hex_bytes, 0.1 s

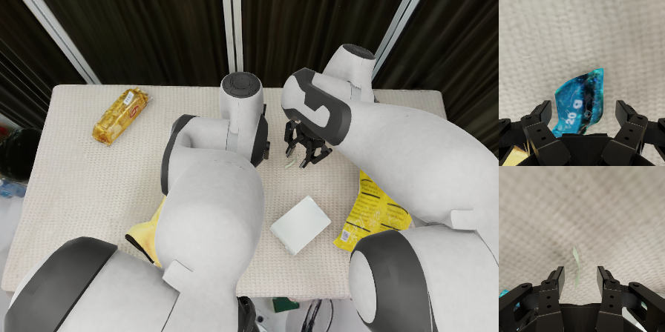R 133 819 349, -26 92 -30, 73 -2 -68, 40. L -16 822 350, -1 100 -1, 99 1 -17, 76. Camera 849, 0 93 37, 100 0 0

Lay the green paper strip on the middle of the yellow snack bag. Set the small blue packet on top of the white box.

800800800800800800C4A8028018057F67FA806344
